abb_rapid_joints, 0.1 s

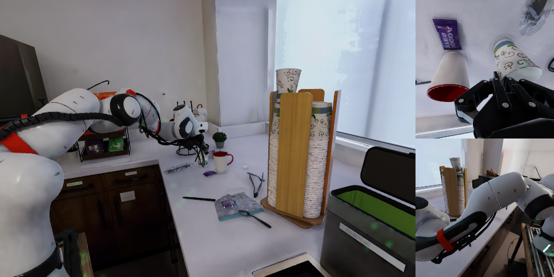R joints 40 61 -18 -62 7 152 31, 786 419 97, 49 11 -87, 0 99 12, 10. Camera 130 -562 511, 55 79 -27, 81 -58 -5
MoveAbsJ [40.3,61.2,-17.6,-61.9,7.2,152.2,31.3], vmax, fine, tool0;
g_MoveTo 10.3;

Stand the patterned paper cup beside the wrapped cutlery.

MoveAbsJ [40.2,60.9,-17.3,-62.6,7.3,152.8,31.0], vmax, fine, tool0;
g_MoveTo 11.0;
